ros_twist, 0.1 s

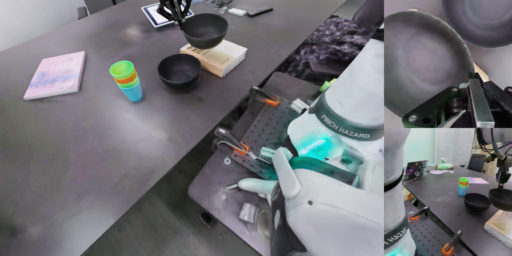R 556 -96 173, -17 -20 -96, 76 59 -26, 4. Camera 107 370 472, 38 -39 -84, -77 -63 -5

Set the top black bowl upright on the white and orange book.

twist: {linear: {x: -0.004, y: -0.172, z: -0.060}, angular: {x: 0.00, y: 0.00, z: 0.00}}
gripper: {position: 0.000}
